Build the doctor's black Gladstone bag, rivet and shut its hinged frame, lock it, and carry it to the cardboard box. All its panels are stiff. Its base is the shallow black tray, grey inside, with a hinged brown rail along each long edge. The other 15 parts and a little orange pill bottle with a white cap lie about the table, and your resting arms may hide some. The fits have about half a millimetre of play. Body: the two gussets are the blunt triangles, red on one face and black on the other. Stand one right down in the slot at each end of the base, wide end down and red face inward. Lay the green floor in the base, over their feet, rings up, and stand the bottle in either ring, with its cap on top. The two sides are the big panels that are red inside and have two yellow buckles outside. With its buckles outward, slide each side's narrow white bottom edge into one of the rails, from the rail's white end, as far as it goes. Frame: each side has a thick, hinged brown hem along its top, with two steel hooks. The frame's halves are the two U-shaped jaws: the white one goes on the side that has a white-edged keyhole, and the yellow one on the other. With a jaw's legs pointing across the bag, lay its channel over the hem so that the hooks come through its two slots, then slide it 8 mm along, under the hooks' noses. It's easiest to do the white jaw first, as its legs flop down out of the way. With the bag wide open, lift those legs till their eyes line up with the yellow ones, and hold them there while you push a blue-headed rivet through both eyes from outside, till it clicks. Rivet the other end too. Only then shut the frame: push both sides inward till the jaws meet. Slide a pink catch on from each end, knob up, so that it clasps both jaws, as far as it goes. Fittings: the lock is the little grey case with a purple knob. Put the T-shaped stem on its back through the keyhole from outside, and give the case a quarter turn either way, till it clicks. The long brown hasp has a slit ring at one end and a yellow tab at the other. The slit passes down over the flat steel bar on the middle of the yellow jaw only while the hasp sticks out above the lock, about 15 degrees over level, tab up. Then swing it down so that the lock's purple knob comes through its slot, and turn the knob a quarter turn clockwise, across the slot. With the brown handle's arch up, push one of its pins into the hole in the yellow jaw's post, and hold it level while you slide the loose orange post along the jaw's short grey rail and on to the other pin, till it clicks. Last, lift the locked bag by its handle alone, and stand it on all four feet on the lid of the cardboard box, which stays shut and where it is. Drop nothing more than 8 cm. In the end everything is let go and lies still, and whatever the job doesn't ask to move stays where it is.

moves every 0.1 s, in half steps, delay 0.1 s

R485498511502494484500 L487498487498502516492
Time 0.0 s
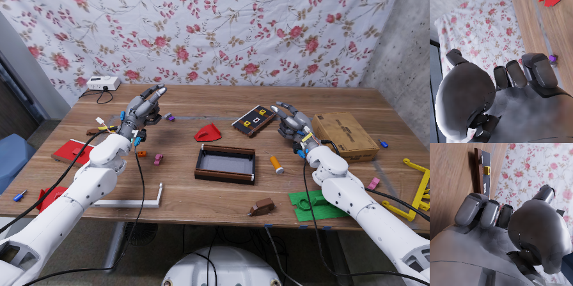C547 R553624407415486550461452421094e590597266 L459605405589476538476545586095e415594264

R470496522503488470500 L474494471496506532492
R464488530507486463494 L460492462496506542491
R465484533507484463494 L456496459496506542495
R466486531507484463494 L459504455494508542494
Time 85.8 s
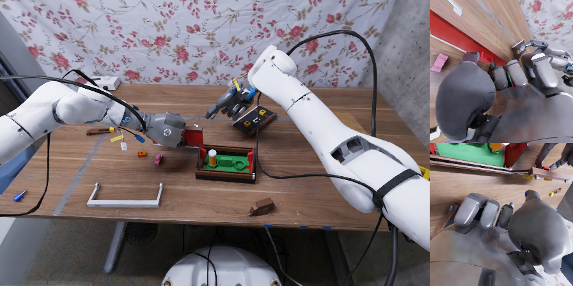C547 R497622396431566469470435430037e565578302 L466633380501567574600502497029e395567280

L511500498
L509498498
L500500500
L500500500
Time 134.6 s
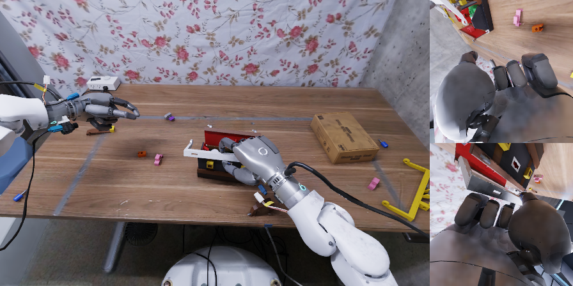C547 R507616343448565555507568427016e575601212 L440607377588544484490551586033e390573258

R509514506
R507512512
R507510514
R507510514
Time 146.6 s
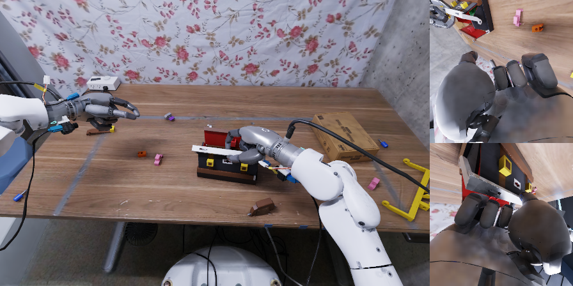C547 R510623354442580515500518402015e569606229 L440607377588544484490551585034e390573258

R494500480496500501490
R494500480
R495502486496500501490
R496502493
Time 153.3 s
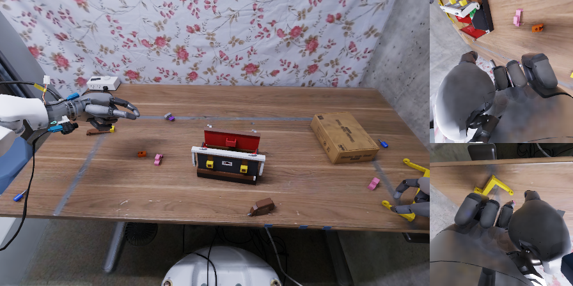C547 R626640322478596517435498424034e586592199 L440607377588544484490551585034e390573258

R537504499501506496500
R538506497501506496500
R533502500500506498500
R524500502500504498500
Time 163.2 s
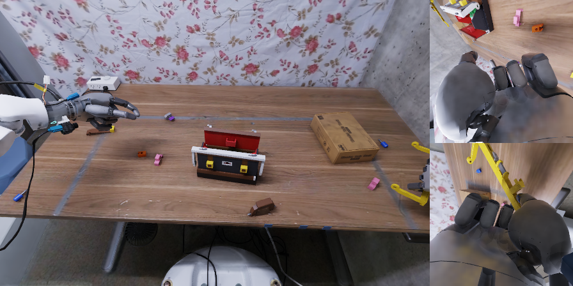C547 R645634328541586530573489432003e631552225 L440607377588544484490551585034e390573258

R444446517505488495500
R465464510503492497500
R465466510503492497500
R456462512503490495500
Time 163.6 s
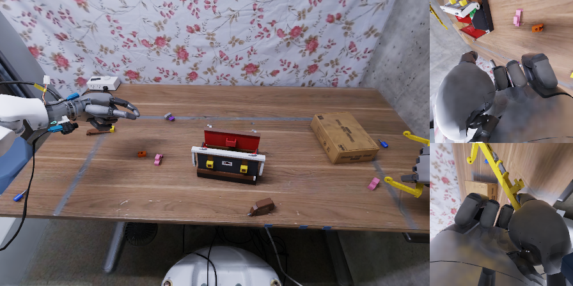C547 R637627330542584534576488436003e631552224 L440607377588544484490551585034e390573258

R440450519506486493500
R462466513505490495500e504478499
R459472517505490495500e506476501
R450478513502488492500
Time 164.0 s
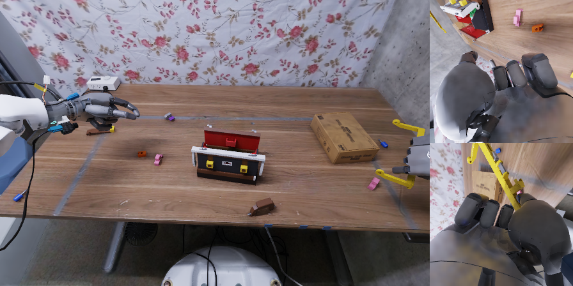C547 R628619333542582540580488441003e631550224 L440607377588544484490551585034e390573258

R428472516504484493500
R456478514503490495500
R455480516503490495500
R446478520504486493500
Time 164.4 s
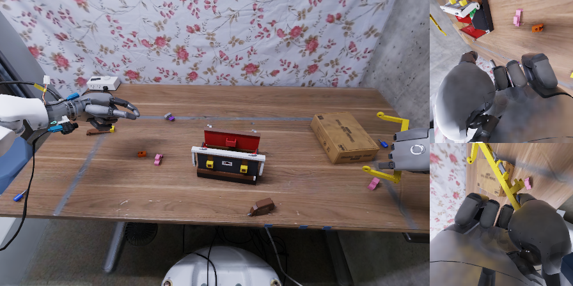C547 R618615336543579544583485447003e632548226 L440607377588544484490551585034e390573258

R425474521506482493500
R451484515505488495500
R451486515505488495500
R442486519504486493500
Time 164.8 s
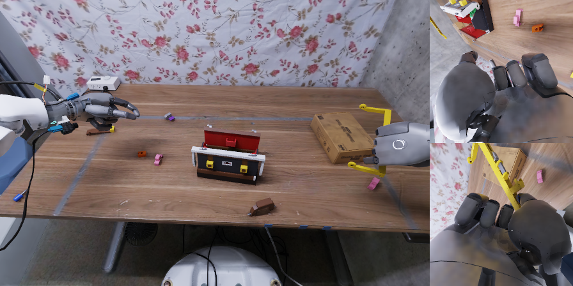C547 R607612338541576550587483454003e633546229 L440607377588544484490551585034e390573258

R423480523506482493500
R451486517503488495500
R451490515503490495500
R442488519506486493500
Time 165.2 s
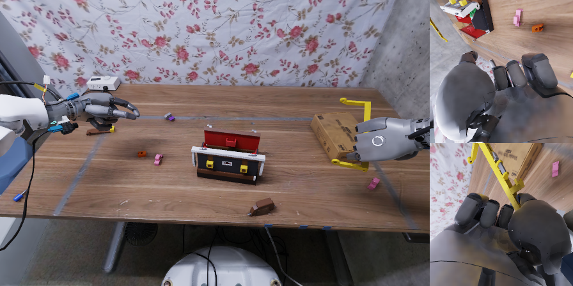C547 R597609341539573555590481461003e633543234 L440607377588544484490551585034e390573258

R423484521506482493500
R451490515503488495500
R451492515504488493500e500490535
R440490519504486491500e498484543
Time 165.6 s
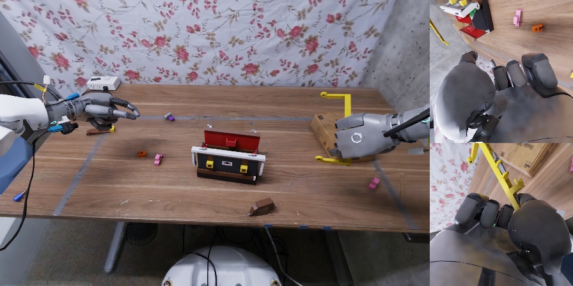C547 R585608345538570561592477469003e633538241 L440607377588544484490551585034e390573258

R422482524508482492500
R453482524508488494500
R453490515503488495500
R442488519506486493500
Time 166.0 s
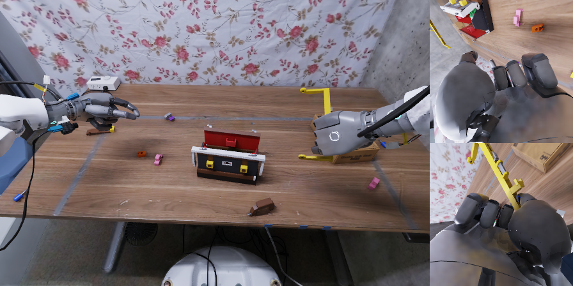C547 R574608346535568565594474476003e633536249 L440607377588544484490551585034e390573258

R422472533510480492500
R438466536512484493500e494542568
R425466538513482491500e483574587
R406464541513478491500e471588604
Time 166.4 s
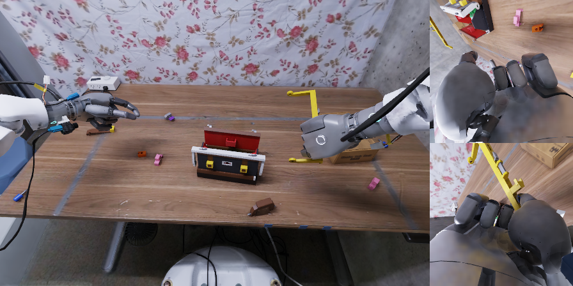C547 R568608348534566567594471481003e632541256 L440607377588544484490551585034e390573258

R388460545514474493500e460576616
R409460538511478497500
R420462534511482497500 L501474504502508507500
R433476531510484494500 L502448509506514516500
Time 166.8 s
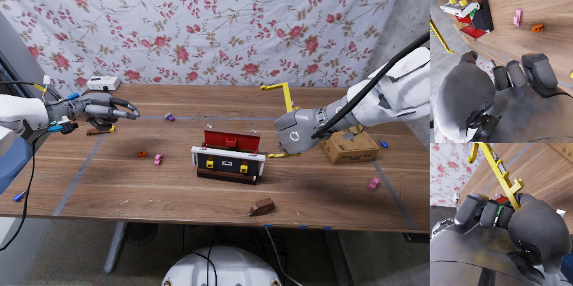C547 R553605353528561574594467492003e627552271 L440607376588545483491551585034e390572259

R418484526508482494500e463504576 L500426518509516521500
R444486519505488497500e482480549 L501446515507510512500
R450484521505488495500 L503448513507510512500
R443486525508486492500 L504446509506514518500
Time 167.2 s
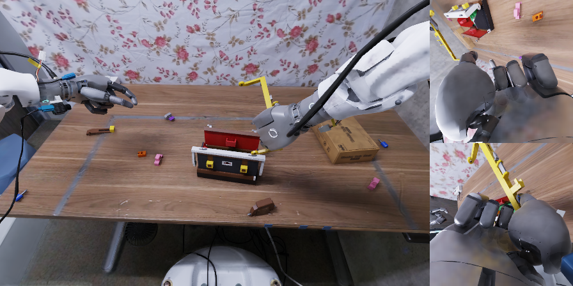C547 R541603356523557579593463499003e621554283 L440597378581554478493547588034e388567264

R422488524508482492500 L505428515507516520500
R443490515505488497500e477476546 L503444515507510512500
R446490518505488497500e480466542 L503448513507510512500
R447488524508486492500 L503448511506514518500
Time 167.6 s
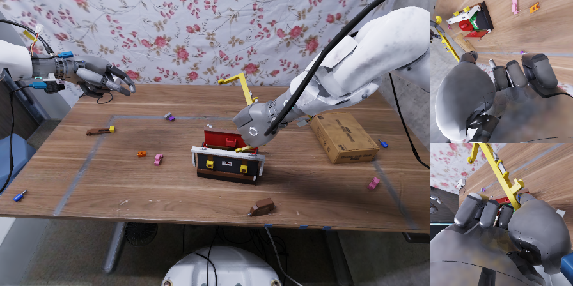C547 R530603359518554582591460507003e613554293 L440587380573563473496543590034e388561270

R428488526508484492500 L504432517510518519500
R447492516503488495500 L502444517509510513500
R447494516503488495500e470464540 L503454515507510512500
R440494520506486493500e463456544 L505462512506514516500
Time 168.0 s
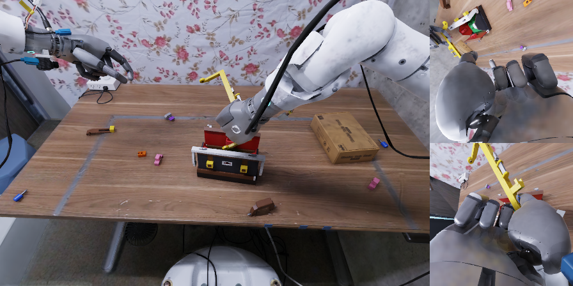C547 R518602363513551585588455514003e605551303 L440578381561573469500539592034e388556277

R426490523508484492500 L506452516508516518500
R450490519507490496500 L507462514506510510500e502464527
R447496514503488495500e464464530 L507470514506510510500e500464525
R440502519504486493500e456454537 L499480512506514518500
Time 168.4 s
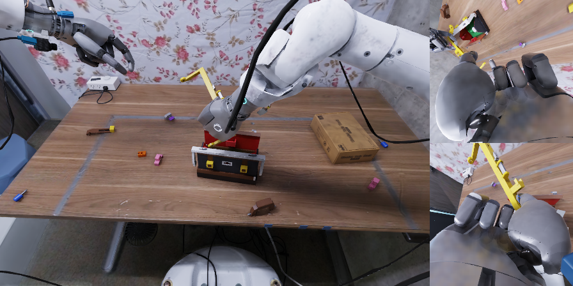C547 R507602366507548587585451520003e597546310 L442573383551579466505536593034e390551283

R428494526508484492500 L501474515509516521500
R452492519508488494500 L507476512507510512500
R450500513503488495500 L507490512505510512505
R440506517504486493500e448454527 L505504512505514515505e507472524
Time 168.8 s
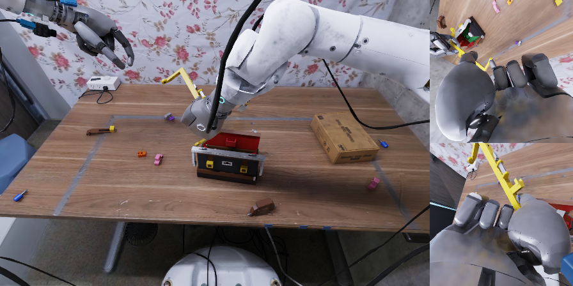C547 R497602369501545589581447525003e589541315 L441570385540585466508533594035e391547288

R427506522506484491500e437444530 L509504513506518518500e510468527
R455496518508490494500 L503496511505510512500
R456500522508490494500 L501502513505510512500
R444514519506488493500 L505520512506514516500
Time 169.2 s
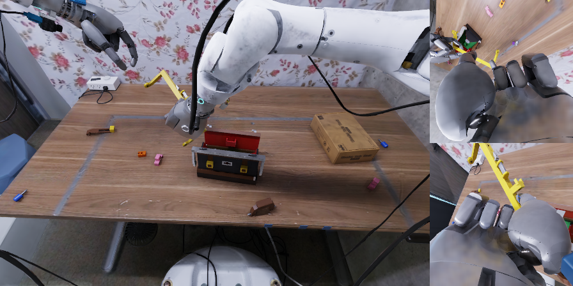C547 R486603372496542591576443530003e579534319 L442571387528590466513531594037e393543292

R429520520504484493500e431470514 L509530513506516520500e511484521
R452512511503490495500e453470509 L510516509503510511500e503480511
R461516517506492493500 L504522509505510512500
R452528519506490493500 L499534512508514516500
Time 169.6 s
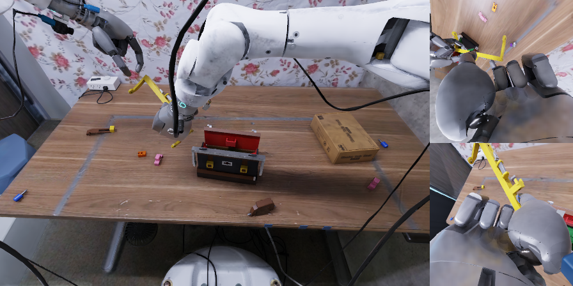C547 R475607376490540591571439535003e568531321 L443577389514594468519529594037e395541295

R439542516506486493500 L503548513506516520500
R461528507503490497500 L510530509503510511500
R463530510503492495500 L510530509503510511500
R457536514503490495500 L506538510507514514500e509492513
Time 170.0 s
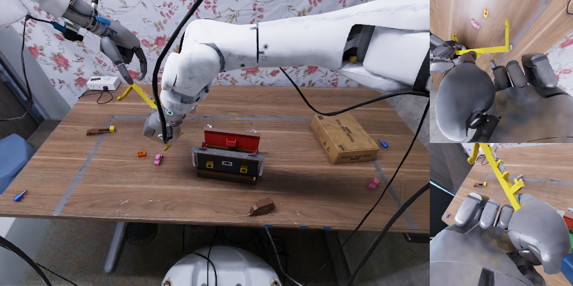C547 R466613378485538591567436538003e560532321 L442584390502595470523529593037e397541297

R452540511503488495500 L510544509505516515500e511492513
R462536505501490494500 L506534508503512513500
R480520506 L504528509503508511500
R493506502 L508526508504510509500
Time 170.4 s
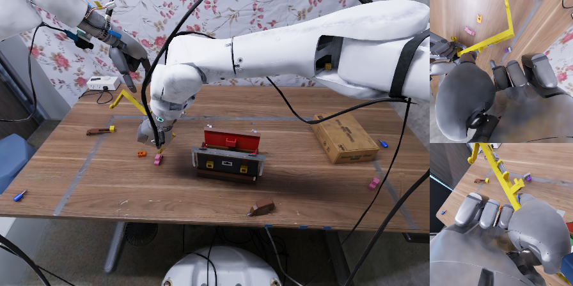C547 R458620380480538590562433541003e551533320 L443592392489596474529528592037e399541299

L507526506504508509500
L507520506502506507500
L507516504503506505500
L507516504501506504500
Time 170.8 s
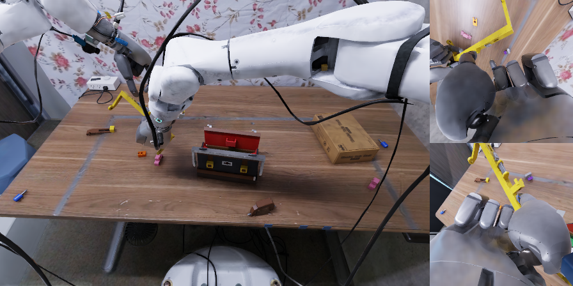C547 R458620380480538590562433541003e550534320 L443597393483596477532528591037e400542301

L505514503501506504500
L505514503503506505500
L507510506503504505500
L506506501
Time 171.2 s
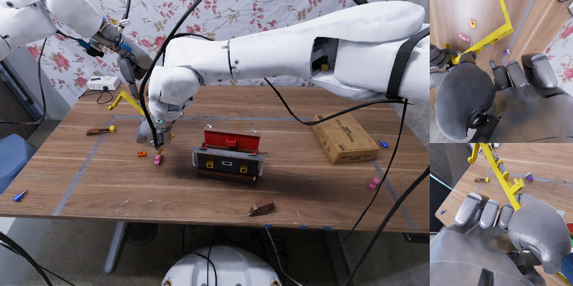C547 R458620380480538590561433541003e550534320 L443599394479595478533528590038e401542301

L506504499
L504500501
L504500501
L504500501
L504500501
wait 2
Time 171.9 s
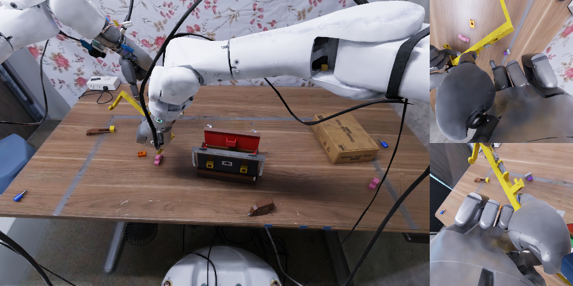C547 R458620380480538591561433541003e550534320 L444600394478595478534528590038e401542302

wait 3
L497518495498502500500
L494534490496502499500
L493540488494502501500
L495536488
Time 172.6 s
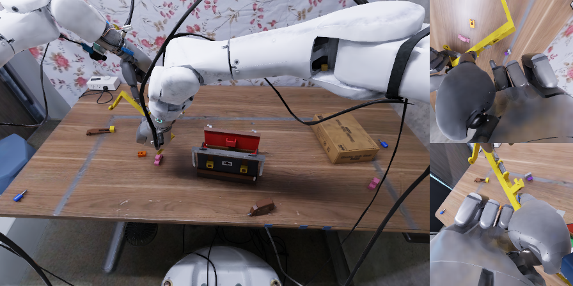C547 R458620380480537591561433541003e550534320 L443603393478595478535529589038e401543302

L496528493
L496524493
L494522492
L494520492
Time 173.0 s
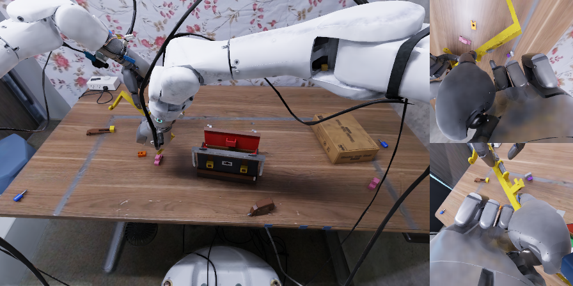C547 R458620380480537591561433541003e550534320 L443607392478595477536530589038e402545301

L494520492
L494520492
L494518492
L495510495498500500460
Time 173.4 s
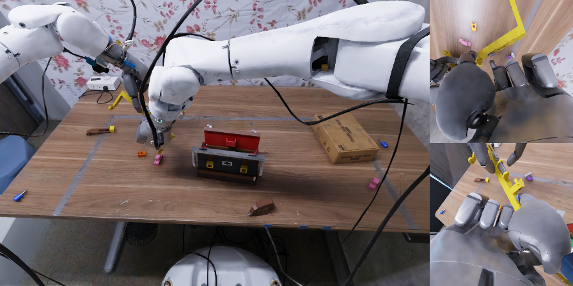C547 R458620380480537591561433541003e550534320 L442610391478595477536530589038e401546301

L495506497498500500460
L496504499498500500488
L496502499500500502488
L496502499500500502488
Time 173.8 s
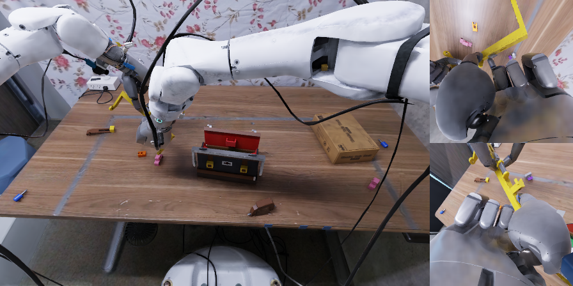C547 R458620380480538590561433541003e550534320 L442611391479595476536530588015e401546301

L496502499
L497502497
L497502497
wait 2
R500500500502500500528
R500500500502500500528
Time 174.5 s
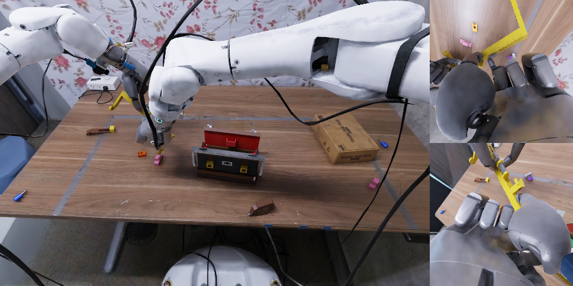C547 R458620380480537591561433541008e550534320 L442611391478595476536530588015e401546301

R500500500500502500518
L506498501
L504498501
R499502498
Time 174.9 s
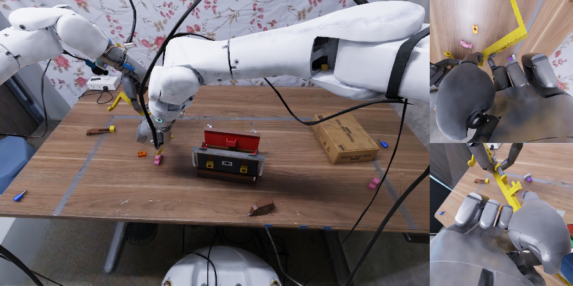C547 R458620381481537591562433540025e550534320 L441611391477594476535531588014e401546301

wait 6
R494490472
R491480444
R477480426492498506500
R469484425487498511500
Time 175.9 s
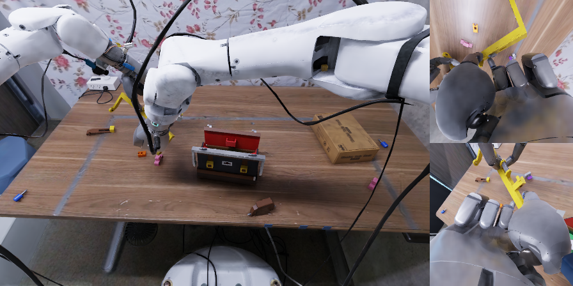C547 R456617372480538590563434542025e551534320 L442611391478595476536531588014e401546301

R480490446489500510500
R476496447484500515500
R468502443475502519500
R473502457480502516500
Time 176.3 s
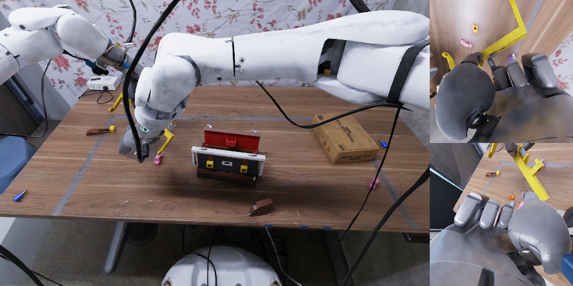C547 R452616362477545586568443547025e553536320 L442611391478595476536531588014e401546301

R473502457479502518500
R468502445474502521500
R475502457480502516500
R474504455480502516500
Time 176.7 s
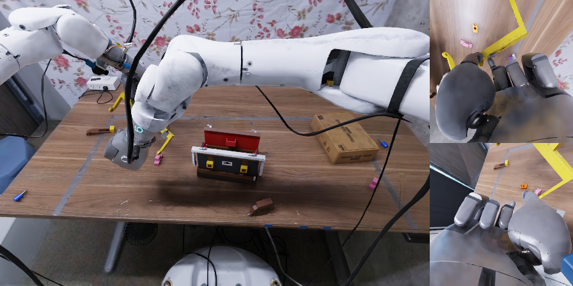C547 R446616352473555579574460554025e556541320 L442611391478595476536531588014e401546301

R468504445474502521500
R474504455479500518500
R477492459479502518500
R471476456474504523500
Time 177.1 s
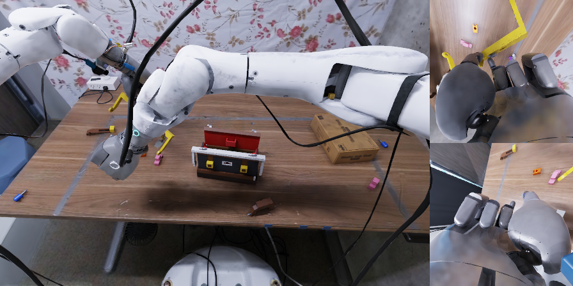C547 R440616343466562571579477557025e558546319 L442611391478595476536531588014e401546301

R464460452469506527500
R469456460469508527500
R468454461469508527500
R469454460469506526500
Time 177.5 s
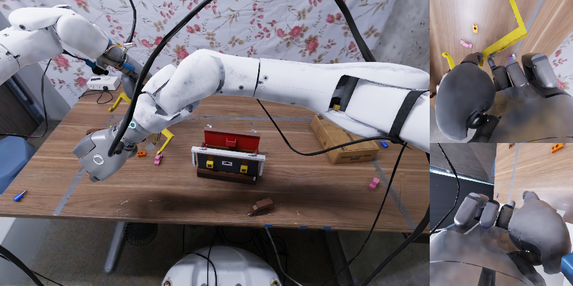C547 R433608334457568559583503556025e562552317 L442611391478595476536531588014e401546301

R469454460469506526500e515528489
R469452460469506527500
R481448477469508526500
R489442493467510525500
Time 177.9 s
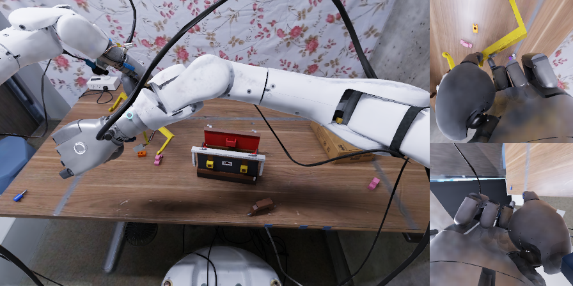C547 R427597326446572544582533548025e565558315 L442611391478595476536531588014e401546301

R494434507469512526500
R496434509469512526500
R498436508469512526500
R496436507469512526500
